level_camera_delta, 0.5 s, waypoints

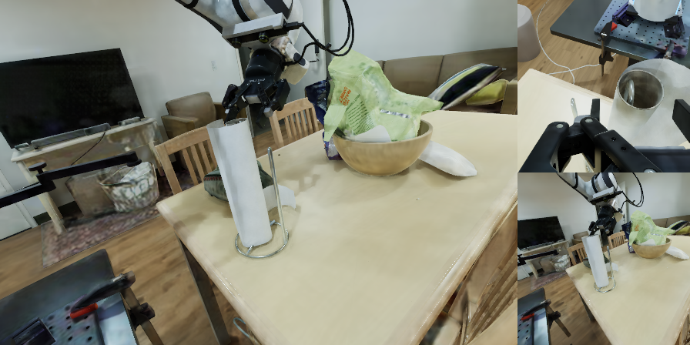R -51 124 493, -41 59 -69, -86 -1 50, 71. Camera 396, -7 43 90, 99 16 0

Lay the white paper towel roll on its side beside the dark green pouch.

R486511484502502498501
